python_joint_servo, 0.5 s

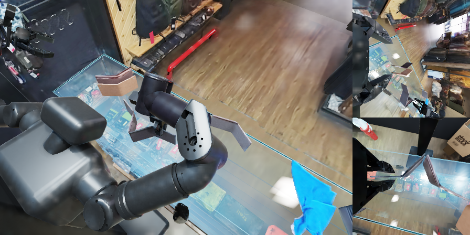R joints 49 -150 -70 -127 -67 63 46, 336 -73 85, -2 0 -100, 96 28 -2, 25. L joints 41 55 96 -118 24 65 -95, 269 539 255, 68 -42 -60, -51 -86 2, 103. Camera 48 -411 890, 40 35 -84, 66 -75 0
right.servo_j([0.847, -2.614, -1.218, -2.210, -1.175, 1.098, 0.808])
right.gripper.move(0.025)
left.servo_j([0.721, 0.964, 1.682, -2.067, 0.421, 1.133, -1.651])
left.gripper.move(0.103)

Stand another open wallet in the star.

right.servo_j([0.698, -2.517, -1.144, -2.113, -1.032, 1.051, 1.069])
right.gripper.move(0.026)
